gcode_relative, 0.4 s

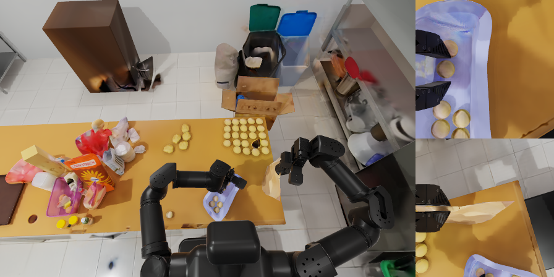R 393 -312 240, 0 0 -100, 27 96 0, 9. L 384 -31 30, 0 0 -100, -83 56 0, 43. Camera 53 54 1228, 49 0 -87, -4 -100 -2

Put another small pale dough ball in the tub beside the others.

T1 G91 G1 X0.0 Y0.0 Z0.0 A0.0 B0.0 C0.0 S0.0
T2 G91 G1 X0.3 Y-0.4 Z1.7 A0.0 B0.2 C-0.3 S51.3
